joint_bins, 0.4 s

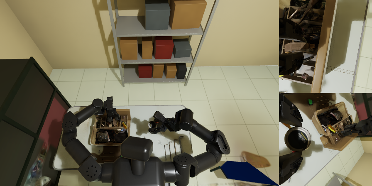R joints -53 -62 32 -136 -105 75 -17, 357 -95 274, 32 56 -77, 87 -50 0, 68. L joints -100 48 -111 -87 169 39 67, 463 229 151, 0 0 -100, 18 -98 0, 32. Camera -112 -24 1392, 57 2 -82, 0 -100 -2

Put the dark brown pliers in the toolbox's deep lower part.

128 128 128 128 128 128 128 176 116 142 130 113 148 107 148 103
